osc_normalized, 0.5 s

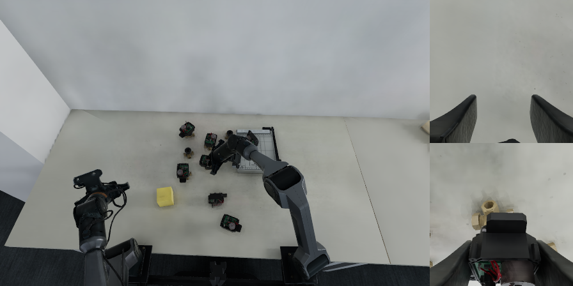R 394 41 24, 9 50 -86, -98 19 1, 51. L 197 386 171, 58 28 -77, 44 -90 0, 45. Camera -94 -2 937, 54 2 -84, 4 -100 0

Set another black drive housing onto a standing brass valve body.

[0.012, 0.005, 0.011, 0.011, -0.007, -0.006, -0.32, 0.000, 0.000, 0.000, 0.000, 0.000, 0.000, 0.09]
